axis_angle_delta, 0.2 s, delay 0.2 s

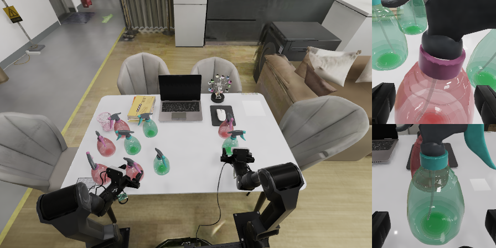R 358 -275 93, 94 -7 -34, -8 -100 0, 89. L 278 241 85, 85 -37 -37, -40 -92 0, 76. Camera -115 0 864, 66 -3 -75, -5 -100 0

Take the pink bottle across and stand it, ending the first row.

right position: -0.8 1.0 0.0; rotation: -0.05 0.10 0.99 3.7; gripper: 9.0
left position: -0.4 -0.5 2.9; rotation: -0.29 0.26 -0.92 0.7; gripper: 4.8
